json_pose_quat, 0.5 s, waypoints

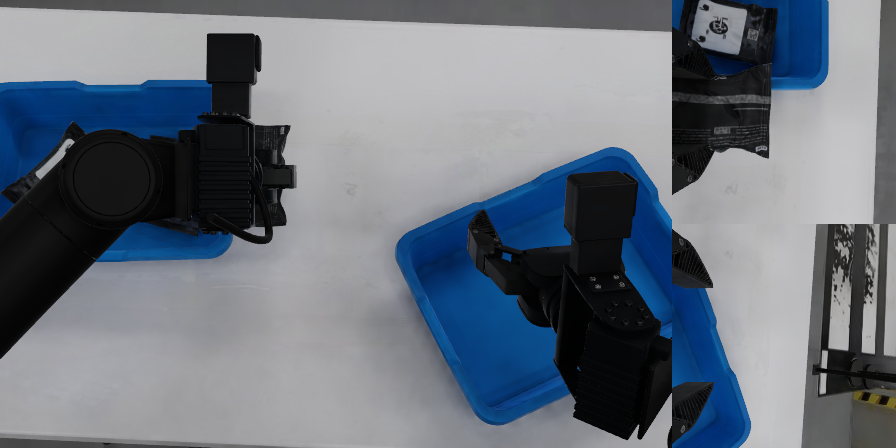R 457 -193 184, 77 10 -63, 13 -99 -1, 83. L 523 99 112, 44 1 -90, 4 -100 1, 56. Camera 134 -16 908, 39 2 -92, 5 -100 0
{"right": {"position": [0.457, -0.193, 0.184], "rotation": [0.030, -0.902, -0.055, -0.427], "gripper": 0.083}, "left": {"position": [0.523, 0.099, 0.112], "rotation": [0.000, 0.974, 0.022, 0.227], "gripper": 0.056}}

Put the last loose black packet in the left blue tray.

{"left": {"position": [0.541, 0.207, 0.087], "rotation": [0.020, 0.968, -0.073, 0.240], "gripper": 0.015}}
